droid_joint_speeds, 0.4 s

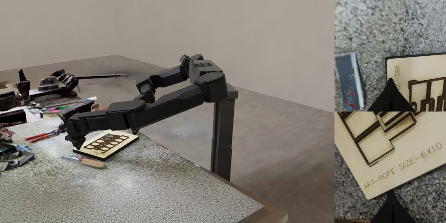R joints -62 32 88 -122 -87 -65 50, 470 -59 21, 21 30 -93, 38 -90 -20, 0. L joints 75 -14 -85 35 90 -19 -68, 748 109 31, 8 -32 -94, -60 -77 22, 0. Torso joints 20. Base. Camera 501 1673 775, -11 -93 -34, -99 12 0

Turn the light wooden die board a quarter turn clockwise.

[0.00, -0.14, 0.02, -0.05, 0.19, -0.19, 0.06, 1.00, 0.00, 0.17, 0.00, -0.19, 0.00, -0.19, 0.00, 1.00, 0.000, 0.000, 0.000, -0.003]
